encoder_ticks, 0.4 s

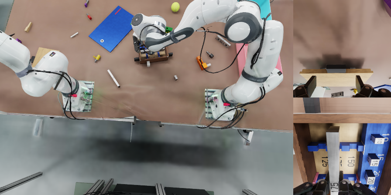R joints 32 41 35 -98 -38 114 -17, 326 -9 62, 7 -28 -96, 98 21 1, 14. L joints 62 35 6 -99 -14 89 -9, 224 920 86, -10 -70 -71, 99 -13 -1, 73. Camera -246 9 1035, 22 1 -98, 6 -100 0
2413,2509,2445,934,1619,3340,1852,14,2757,2451,2120,925,1886,3061,1949,73

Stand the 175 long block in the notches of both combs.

2410,2508,2450,932,1617,3340,1856,0,2757,2451,2120,925,1886,3061,1949,74
